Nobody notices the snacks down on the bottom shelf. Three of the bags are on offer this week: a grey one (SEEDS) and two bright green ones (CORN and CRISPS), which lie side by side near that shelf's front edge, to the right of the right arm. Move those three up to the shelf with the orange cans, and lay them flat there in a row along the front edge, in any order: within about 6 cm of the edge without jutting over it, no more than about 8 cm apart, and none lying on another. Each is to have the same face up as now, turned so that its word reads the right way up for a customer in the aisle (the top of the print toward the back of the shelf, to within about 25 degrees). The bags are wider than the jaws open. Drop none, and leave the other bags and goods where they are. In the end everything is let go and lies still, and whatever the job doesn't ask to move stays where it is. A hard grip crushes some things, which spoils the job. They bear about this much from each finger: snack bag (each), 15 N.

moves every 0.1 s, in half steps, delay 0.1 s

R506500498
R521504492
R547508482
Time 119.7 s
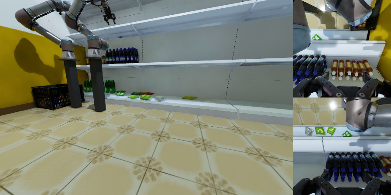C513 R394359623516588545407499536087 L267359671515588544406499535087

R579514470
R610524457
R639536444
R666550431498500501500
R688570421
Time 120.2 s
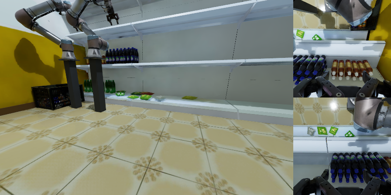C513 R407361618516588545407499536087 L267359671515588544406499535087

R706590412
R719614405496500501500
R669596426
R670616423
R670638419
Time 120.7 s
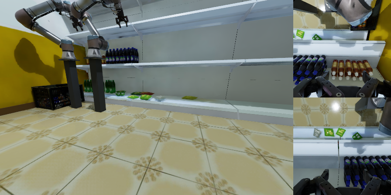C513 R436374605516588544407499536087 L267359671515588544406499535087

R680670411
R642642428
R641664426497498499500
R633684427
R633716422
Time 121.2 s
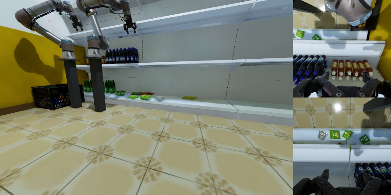C513 R462398593516589543407499536087 L267359671515588544406499535087

R601676439
R591694440498500501500
R576708446
R567730445496500501500
R554748450
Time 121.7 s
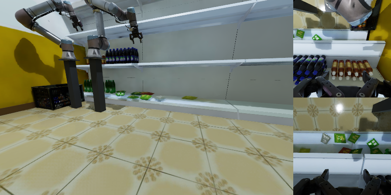C513 R476425584516589542407500535087 L267359671515588544406499535087

R535750457
R517744466
R499732475
R485714482498500501500
R474692488
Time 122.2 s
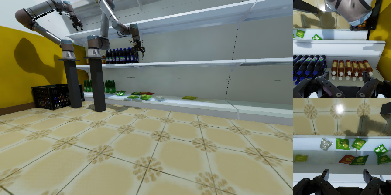C513 R482461578515590541406500535087 L267359671515588544406499535087

R467668493
R465644498498500501500
R466618500
R469592503
R477566502
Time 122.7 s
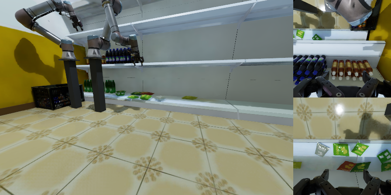C513 R477486577515590540406500535087 L267359671515588544406499535087

R484542502
R492524501
R496512500
R497506499
hold
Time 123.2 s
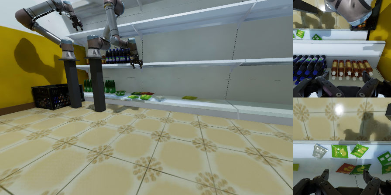C513 R475492577515590540406500535087 L267359671515588544406499535087

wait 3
R497512503498498501500
R492522507
R490532512496496501500
R487538516496494500500
R485542516496494500500
R485544516497494499500
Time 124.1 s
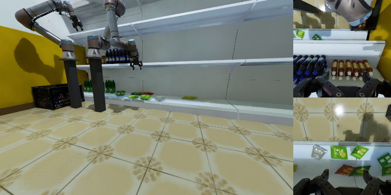C513 R474496578514591539406500534087 L267359671515588544406499535087

R485544516498494501500
R486540514
R486540514498494501500
R486540514498494501500
R484542515496494500500
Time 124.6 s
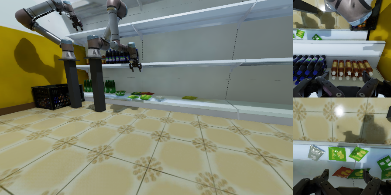C513 R471502580513591539405500532087 L267359671515588544406499535087

R485542516496494500500
R485544516496494500500
R485544516496494501500
R485544516498494501500
R486540514
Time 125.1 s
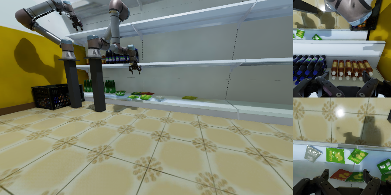C513 R469509582512592537404501529087 L267359671515588544406499535087

R486540514497496499500
R486540514497496499500
R486542514496494500500
R485542516496494501500
R485544516496494501500
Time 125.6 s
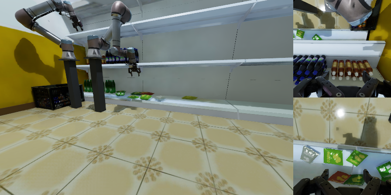C513 R467515584511593536404501526087 L267359671515588544406499535087

R487544516498494501500
R487544516497494499500
R488540513
R486540514497494499500
R486540514
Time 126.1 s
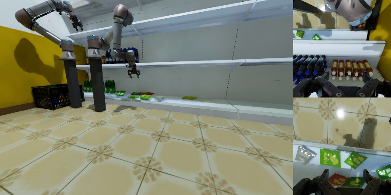C513 R464521586510593535403501524087 L267359671515588544406499535087

R486542514496494501500
R486544514496494501500
R487544516496494501500
R487544516496494500500
R485544516497494499500
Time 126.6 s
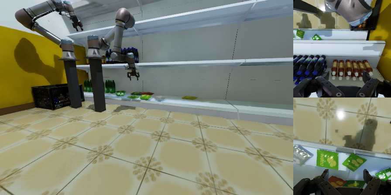C513 R462528588508594534402501521087 L267359671515588544406499535087

R486540514
R486540514497496499500
R486540514498496501500
R486542514498494501500
R487544516496494501500
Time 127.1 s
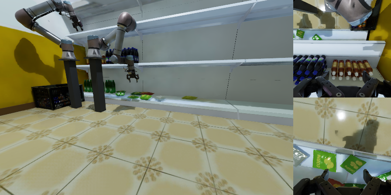C513 R460534590508594533402502518087 L267359671515588544406499535087

R487544516496494501500
R487544516496494500500
R487544516497494499500
R488540513
R487540516497496499500
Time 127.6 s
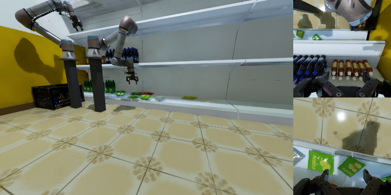C513 R457541592506595531401502515087 L267359671515588544406499535087

R487540518498496501500
R488542519496494501500
R486542520496494501500
R487542522496494500500
R487542522496494500500
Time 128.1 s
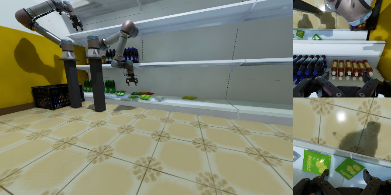C513 R455547595505595530401501513087 L267359671515588544406499535087

R487544522497494499500
R488538519
R489538521498494501500
R490536525496494501500
R492536529496494501500
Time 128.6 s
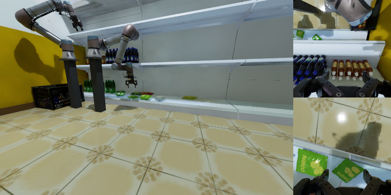C513 R453553598505596529401502510087 L267359671515588544406499535087

R492536531496494500500
R491536533496494500500
R491534533496494500500
R492534535496492500500
R492532531497494499500
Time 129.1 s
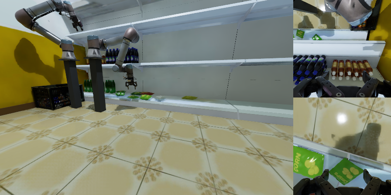C513 R451558602503596527400502507087 L267359671515588544406499535087

R494528534496492500500
R494526536496492501500
R496526540496492501500
R496524542496492501500
R495526543496492501500
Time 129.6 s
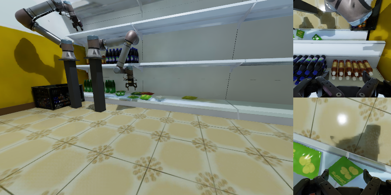C513 R450562607502597525400502503087 L267359671515588544406499535087

R495524544496492500500
R495524544496492500500
R496522540496492500500
R496520542496492501500
R496518542496492501500
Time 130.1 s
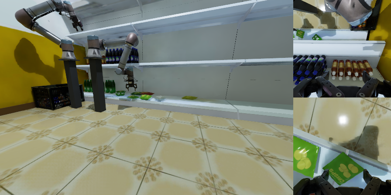C513 R450566613501597523400502498087 L267359671515588544406499535087

R498516546496492501500
R498516546496494501500
R499516548496494500500
R499516548496494500500
R499516549496492500500
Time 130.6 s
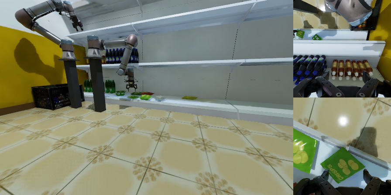C513 R449569620500598521400501495087 L267359671515588544406499535087

R500514545496492501500
R500514545496492501500
R500512545496492501500
R500512547496492501500
R500514547496494500500
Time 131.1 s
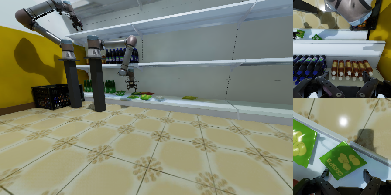C513 R449571626499598519400501491087 L267359671515588544406499535087

R501514549496494500500
R499514549496494500500
R499514549496492501500
R500512545496492501500
R498514541496494501500
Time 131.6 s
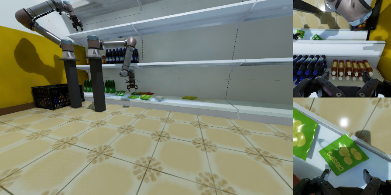C513 R449573634498599516401501487087 L267359671515588544406499535087

R499516537
R499516532
R500518530498496501500
R500516528
R500516523
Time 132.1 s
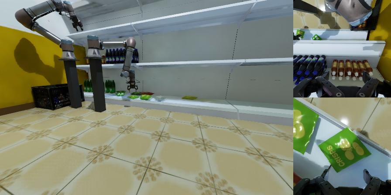C513 R449575638498599515401500485087 L267359671515588544406499535087

R500514522
R499512520
R501510519
R500510517
R499510515498498501500
